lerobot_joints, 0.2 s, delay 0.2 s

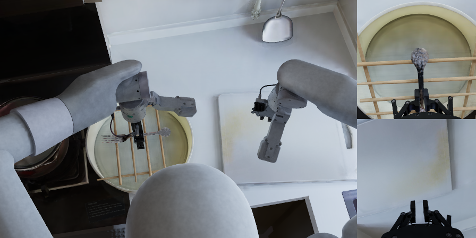R joints 119 59 -129 -110 -7 -20 64, 406 -258 158, 17 0 -98, 34 94 6, 13. L joints -105 19 119 -87 -50 52 -50, 423 73 118, 0 -1 -100, -100 0 0, 7. Camera -37 40 1196, 41 -6 -91, -15 -99 0
{"right_j1.pos": 119.2, "right_j2.pos": 59.3, "right_j3.pos": -128.8, "right_j4.pos": -110.1, "right_j5.pos": -7.2, "right_j6.pos": -20.4, "right_j7.pos": 63.8, "right_grip.pos": 19, "left_j1.pos": -104.6, "left_j2.pos": 19.4, "left_j3.pos": 118.8, "left_j4.pos": -87.1, "left_j5.pos": -50.4, "left_j6.pos": 52.5, "left_j7.pos": -49.8, "left_grip.pos": 10}

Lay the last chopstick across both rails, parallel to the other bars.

{"right_j1.pos": 119.2, "right_j2.pos": 59.3, "right_j3.pos": -128.8, "right_j4.pos": -110.1, "right_j5.pos": -7.2, "right_j6.pos": -20.4, "right_j7.pos": 63.8, "right_grip.pos": 17, "left_j1.pos": -104.4, "left_j2.pos": 18.3, "left_j3.pos": 121.1, "left_j4.pos": -86.6, "left_j5.pos": -52.9, "left_j6.pos": 50.9, "left_j7.pos": -46.9, "left_grip.pos": 0}
